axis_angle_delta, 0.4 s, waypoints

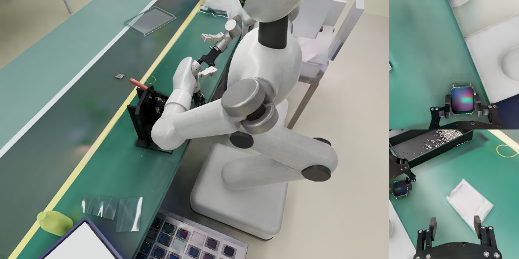R 311 -303 418, 44 63 -64, 82 -57 1, 61. L 264 -127 344, -9 -23 -97, -93 37 0, 37. Camera 1 640 1249, 20 -54 -82, -94 -35 0

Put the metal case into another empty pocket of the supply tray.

right position: 0.6 -2.5 -0.1; rotation: -0.06 0.31 -0.95 16.1; gripper: 6.2
left position: -0.8 2.4 5.2; rotation: 0.81 -0.06 -0.59 0.4; gripper: 2.7
